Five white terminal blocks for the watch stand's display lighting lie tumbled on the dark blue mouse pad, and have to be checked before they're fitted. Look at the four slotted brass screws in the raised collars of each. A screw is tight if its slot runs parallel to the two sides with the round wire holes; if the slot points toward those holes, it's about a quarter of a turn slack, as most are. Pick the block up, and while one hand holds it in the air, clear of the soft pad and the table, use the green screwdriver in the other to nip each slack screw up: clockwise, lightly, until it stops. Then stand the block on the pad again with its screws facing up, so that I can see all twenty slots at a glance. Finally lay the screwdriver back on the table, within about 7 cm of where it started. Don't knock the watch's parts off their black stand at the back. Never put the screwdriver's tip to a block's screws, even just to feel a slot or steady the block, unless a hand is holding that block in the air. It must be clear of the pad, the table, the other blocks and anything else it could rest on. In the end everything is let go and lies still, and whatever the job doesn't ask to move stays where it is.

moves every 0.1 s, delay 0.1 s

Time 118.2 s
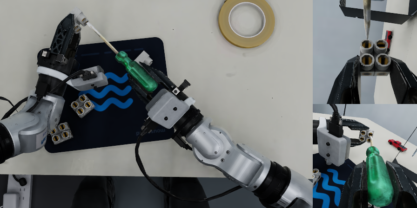C582 R497653286430508571564463568023e569646227 L471658311530495595509600502032e433627244

R499501498503500497490
hold
hold
hold
hold
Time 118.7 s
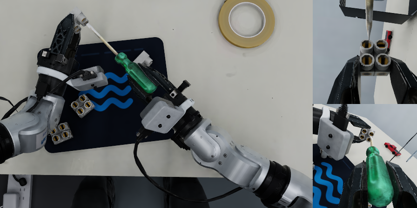C582 R497653286430508571561454565023e569645229 L471658311530495595509600502032e433627244

R498500501505499495490
R496500502510498490490
R495500504508499492490
R497503506503500495490
R497504507497501501490
R496503506494501505490
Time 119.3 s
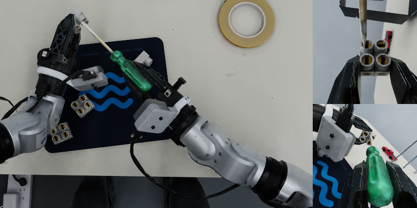C582 R495652287429507570555444562023e568645231 L470658311529496596508600502032e433627244

R497502506489502511490
R498501507486502514490 L504500499
R500502506475503525490 L506500498
R501501505467504533490 L507500498499503498490
R501500503462504540490 L505500498
